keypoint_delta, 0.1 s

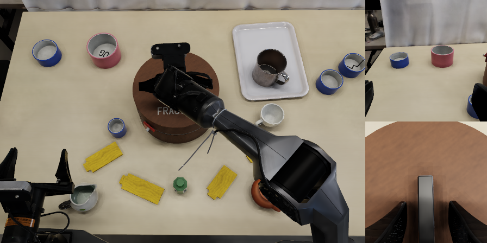R -26 706 386, -1 87 50, 100 -1 4, 42. L -314 654 187, -2 17 99, 100 10 1, 100. Camera 849, -1 93 37, 100 1 0

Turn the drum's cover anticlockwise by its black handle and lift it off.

R499502500496500499505500500 L500500500
